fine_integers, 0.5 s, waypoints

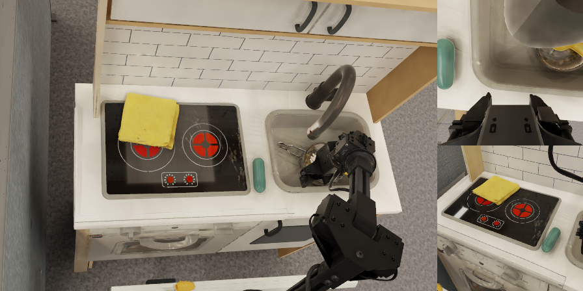R 254 -179 122, -4 3 -100, 11 -99 -4, 45. Camera -6 249 914, 36 -27 -89, -8 -96 26
25381,-17907,12241,-31000,-1747,586,4542

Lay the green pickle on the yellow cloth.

27660,-9014,11519,-31382,1046,108,4586
